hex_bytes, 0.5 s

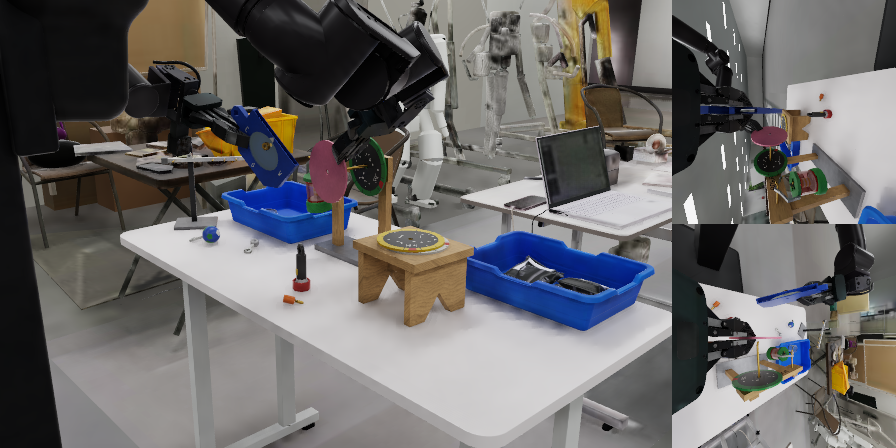R 7 263 1300, -45 64 62, 81 0 59, 4. L -182 238 1351, 76 35 -56, 60 -4 80, 12. Camera 540, 0 30 96, 100 1 0

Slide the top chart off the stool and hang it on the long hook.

7F09668377EE7FC80DFFF800800800800800800FFF
